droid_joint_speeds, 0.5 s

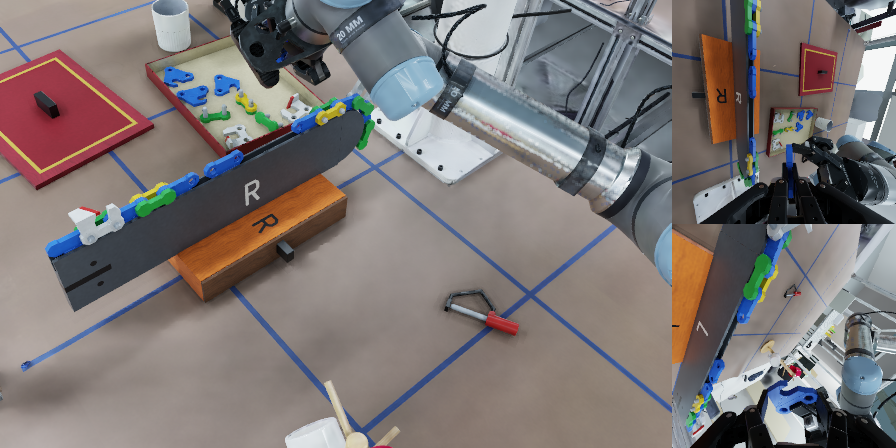R joints 31 -69 108 -19 99 -113, 418 -33 339, 33 87 -35, -53 48 70, 67. L joints -47 -137 -97 -116 -149 -86, 431 -11 352, -23 -60 -76, 7 -79 61, 8. Camera 936 621 904, -47 -46 -75, -75 66 7

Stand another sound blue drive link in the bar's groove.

[0.00, 0.00, 0.00, 0.00, 0.00, 0.00, 0.11, 0.00, 0.00, 0.00, 0.00, 0.01, 0.00, 1.00]
